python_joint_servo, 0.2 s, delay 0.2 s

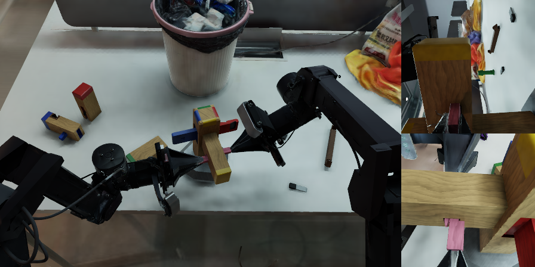R joints 13 130 116 -81 -57 -100, 386 -57 126, -28 79 -55, 94 34 1, 3. L joints -22 113 37 76 52 92, 346 30 128, 31 -95 -1, 0 1 -100, 7. Camera -2 12 716, 58 2 -81, 6 -100 2
right.servo_j([0.230, 2.273, 2.019, -1.409, -0.987, -1.747])
right.gripper.move(0.003)
left.servo_j([-0.379, 1.980, 0.650, 1.322, 0.899, 1.614])
left.gripper.move(0.007)

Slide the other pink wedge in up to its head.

right.servo_j([0.254, 2.249, 1.958, -1.344, -1.035, -1.701])
left.servo_j([-0.378, 1.997, 0.667, 1.325, 0.923, 1.615])
left.gripper.move(0.000)
